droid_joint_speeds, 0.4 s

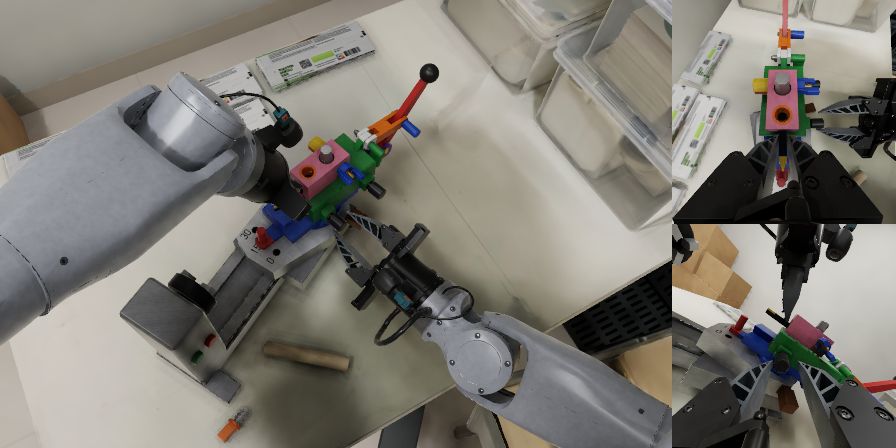R joints -111 -57 69 -103 -14 -11 -21, 426 -155 109, 96 26 1, 21 -79 58, 30. L joints -8 -79 27 -72 -86 39 -21, 485 -101 155, 14 -43 -89, -96 -29 -1, 10. Camera 117 23 809, 41 -21 -89, -47 -89 0

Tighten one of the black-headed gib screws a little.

[0.05, -0.03, -0.01, 0.02, 0.00, 0.03, 0.02, 1.00, 0.00, 0.00, 0.00, 0.00, 0.00, 0.00, 0.00, 1.00]
